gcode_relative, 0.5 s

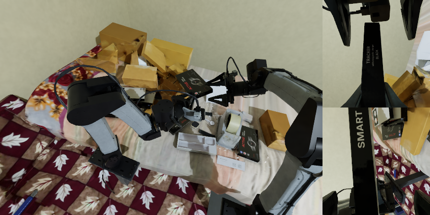R 361 -17 316, -12 93 -36, -6 -37 -93, 81. L 319 47 303, 94 -35 8, -3 -30 -95, 19. Camera -140 9 755, 60 23 -77, 37 -93 1

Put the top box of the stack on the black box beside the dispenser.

T1 G91 G1 X-1.0 Y6.8 Z-2.7 A0.0 B0.0 C0.0 S80.0
T2 G91 G1 X-0.1 Y-0.5 Z-0.5 A0.0 B0.0 C0.0 S0.0
